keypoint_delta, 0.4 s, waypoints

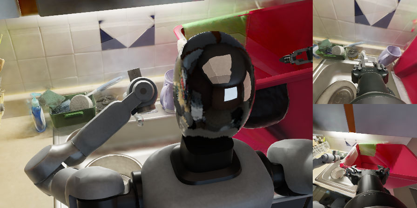R 383 583 917, -35 58 73, 90 -1 44, 102. L -69 918 1131, -9 67 74, 96 -14 25, 52. Camera 1222, 0 64 77, 100 0 0

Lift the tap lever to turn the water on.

L492524525489500498508498502
